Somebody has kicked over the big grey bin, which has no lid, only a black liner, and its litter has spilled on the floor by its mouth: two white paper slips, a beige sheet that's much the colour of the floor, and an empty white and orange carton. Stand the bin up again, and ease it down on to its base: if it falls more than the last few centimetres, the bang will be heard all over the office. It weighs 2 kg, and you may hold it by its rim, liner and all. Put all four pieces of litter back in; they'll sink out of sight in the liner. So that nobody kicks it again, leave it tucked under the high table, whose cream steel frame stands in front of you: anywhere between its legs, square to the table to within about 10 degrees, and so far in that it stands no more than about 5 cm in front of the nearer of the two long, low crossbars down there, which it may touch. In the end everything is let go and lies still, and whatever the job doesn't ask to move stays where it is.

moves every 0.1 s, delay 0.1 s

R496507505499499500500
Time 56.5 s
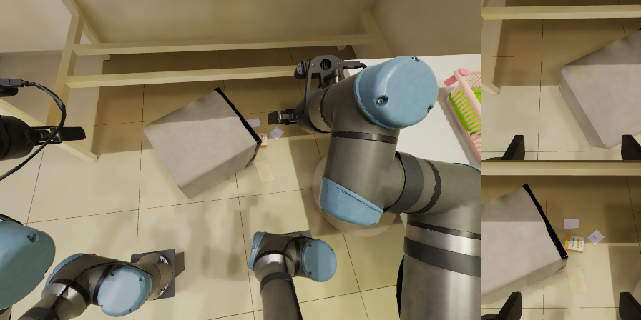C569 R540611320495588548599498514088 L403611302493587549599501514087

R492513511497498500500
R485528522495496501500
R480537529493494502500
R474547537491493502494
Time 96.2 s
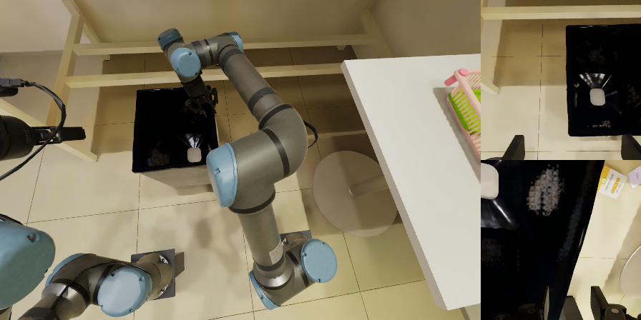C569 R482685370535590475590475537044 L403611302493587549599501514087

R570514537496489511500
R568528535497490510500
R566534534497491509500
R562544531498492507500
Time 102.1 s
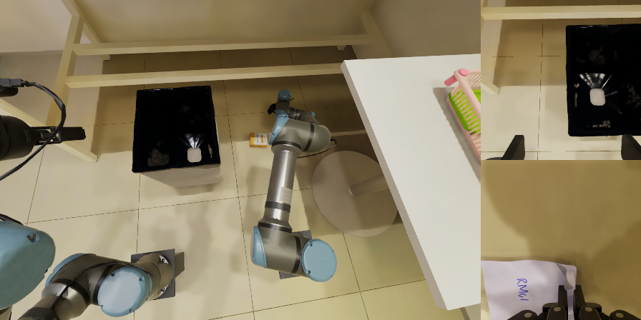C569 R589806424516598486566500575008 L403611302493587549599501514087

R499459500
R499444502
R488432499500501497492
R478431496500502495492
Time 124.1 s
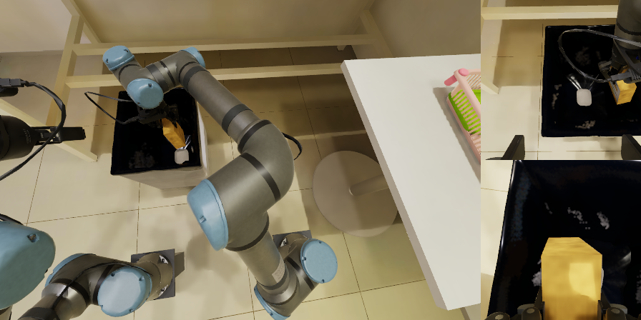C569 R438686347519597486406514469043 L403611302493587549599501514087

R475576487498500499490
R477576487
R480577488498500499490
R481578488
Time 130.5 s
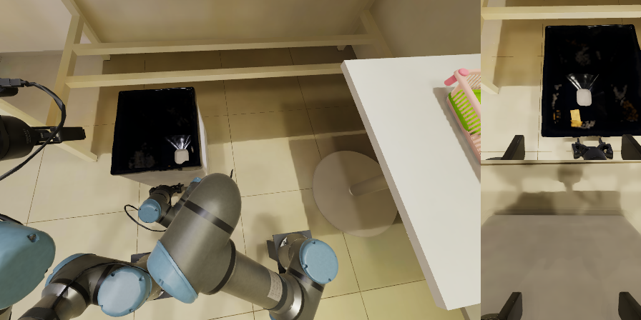C569 R428751306493587549401500486087 L403611302493587549599501514087

R498505516
R498501515
R498502516
R498501524
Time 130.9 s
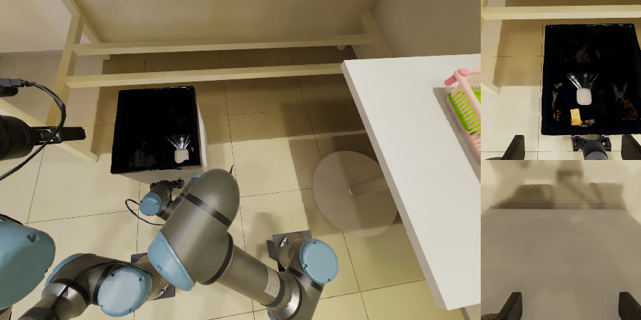C569 R427752311493587549401500486087 L403611302493587549599501514087

R497502530
R496501538
R495501540
R495501542
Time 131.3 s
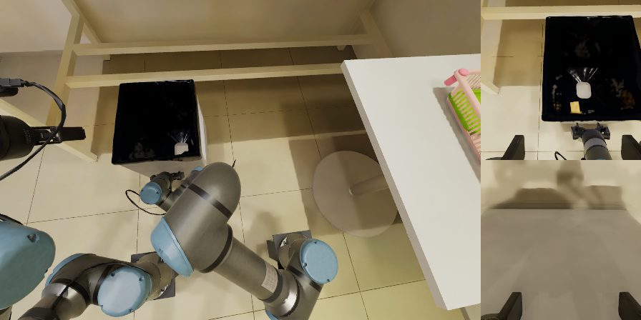C569 R425752322493587549401500486087 L403611302493587549599501514087

R495502542
R496502541
R496502540
R497501532
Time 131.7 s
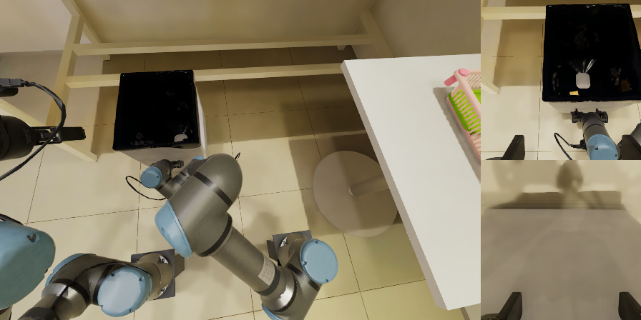C569 R423752337493587549401500486087 L403611302493587549599501514087

R497501525
R499502512
R500502506
R501502500
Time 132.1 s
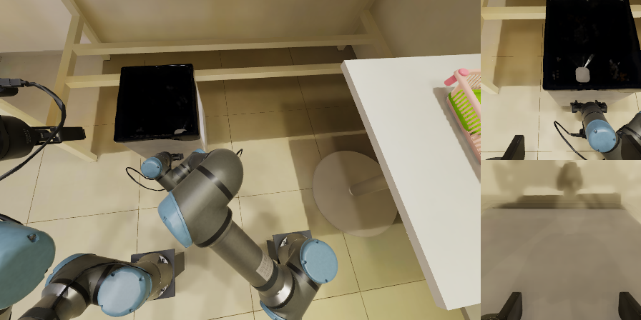C569 R422752345493587549401500486087 L403611302493587549599501514087

hold
hold
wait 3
R501497491
R503494481
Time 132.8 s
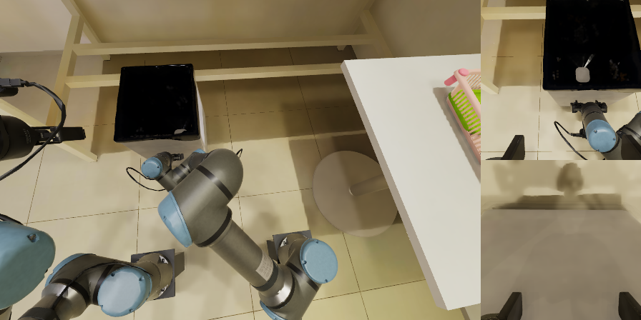C569 R422753345494587549401500486087 L403611302493587549599501514087

R506485462
R507476450
R515458451
R520444460
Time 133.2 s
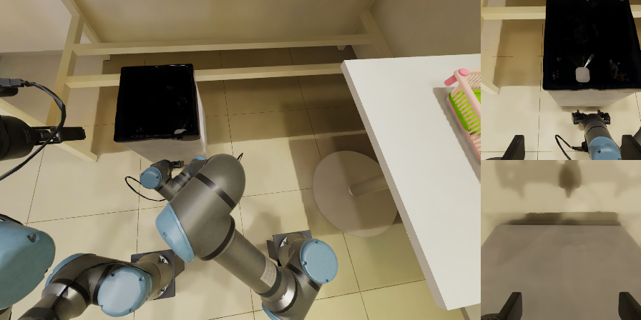C569 R425747332494587549401501486087 L403611302493587549599501514087

R526432471
R526431475
R526434480
R524438481
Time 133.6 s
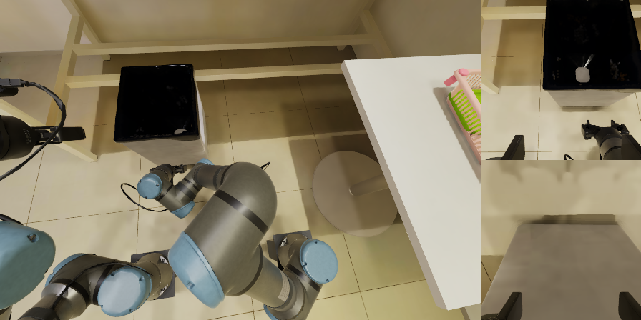C569 R435724321494587549401501486087 L403611302493587549599501514087

R518453485
R513465489
R506484494
R502492497
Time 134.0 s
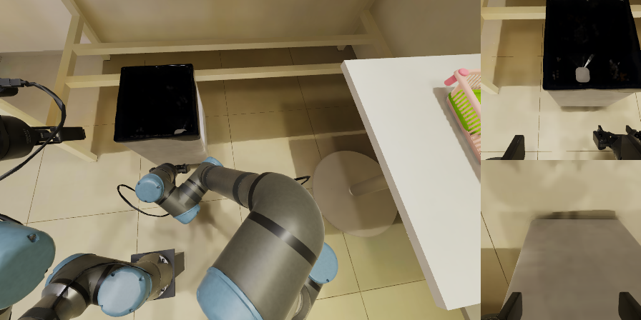C569 R441708316494587549401501486087 L403611302493587549599501514087

hold
hold
hold
hold
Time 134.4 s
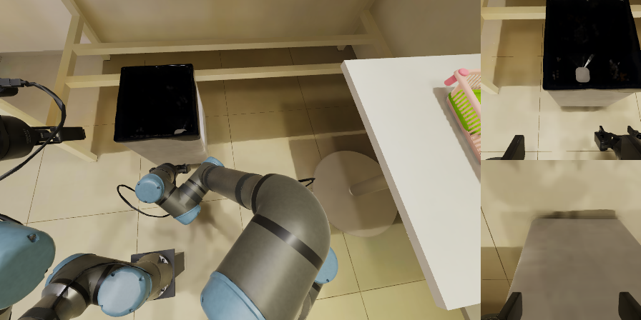C569 R442708316494587549401501486087 L403611302493587549599501514087

hold
hold
hold
hold
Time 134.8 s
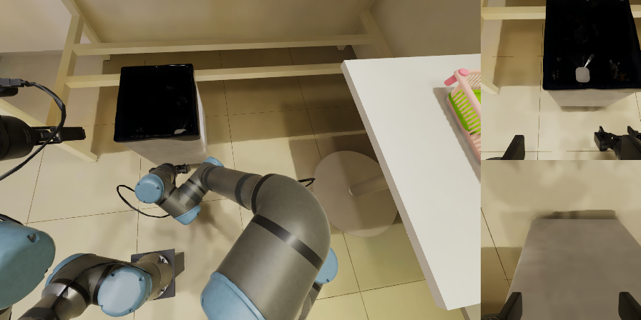C569 R442708315494587549401500486087 L403611302493587549599501514087

hold
hold
hold
hold
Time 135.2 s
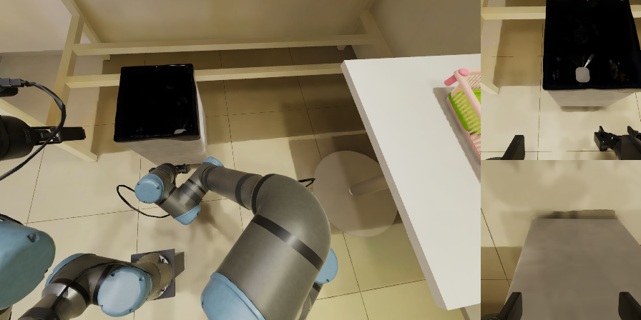C569 R441707315494587549401500486087 L403611302493587549599501514087

done
